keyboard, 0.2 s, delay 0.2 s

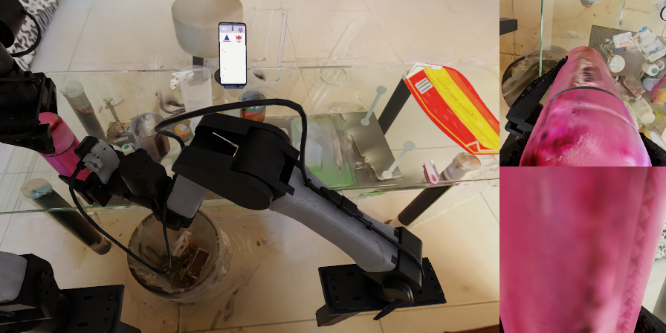R -340 515 344, -94 -2 34, 34 -3 94, 65. L -341 411 342, -1 100 3, -22 -3 97, 67. Camera 572, 3 83 56, 100 -3 0

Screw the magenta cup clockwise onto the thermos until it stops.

R> x42 L> f3 e13 j1 x41
